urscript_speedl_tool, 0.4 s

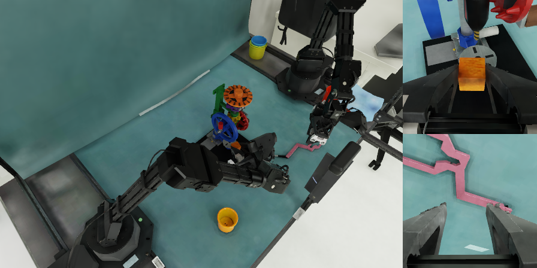R 374 756 555, -13 99 -2, -31 -6 -95, 37. L 118 743 500, -47 35 81, 87 5 48, 24. Camera 824, 0 80 60, 100 0 0

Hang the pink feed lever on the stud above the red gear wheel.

speedl(in_tool([-0.001, -0.014, 0.021, 0.06, -0.02, 0.01]), a=5) # right
rq_move(109) # right
speedl(in_tool([-0.003, 0.003, 0.018, 0.00, 0.00, -0.02]), a=5) # left
rq_move(221) # left
